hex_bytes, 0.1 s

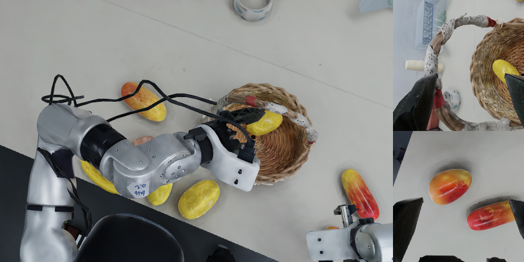R 271 820 2, -2 100 7, -12 -7 99, 81. L 94 683 167, 79 49 37, -21 78 -60, 62. Camera 921, 0 97 24, 100 0 0

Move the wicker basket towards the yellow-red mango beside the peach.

8008008008008008000007FD7EB80980C7F880F3D1
